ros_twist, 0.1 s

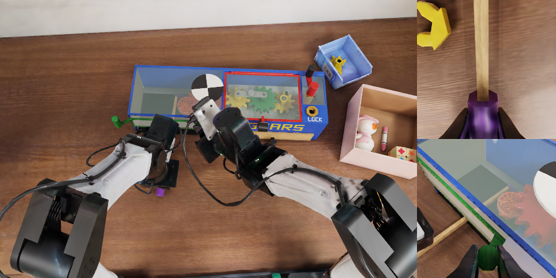R 365 38 125, 63 53 -58, 64 -77 -1, 16. L 268 143 25, 6 0 -100, -16 -99 0, 20. Camera 28 23 885, 37 -1 -93, -5 -100 -1

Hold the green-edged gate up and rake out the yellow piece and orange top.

right_twist: {linear: {x: 0.000, y: 0.000, z: 0.000}, angular: {x: 0.00, y: 0.00, z: 0.00}}
right_gripper: {position: 0.011}
left_twist: {linear: {x: -0.061, y: 0.047, z: 0.000}, angular: {x: -0.03, y: -0.04, z: -0.18}}
left_gripper: {position: 0.008}
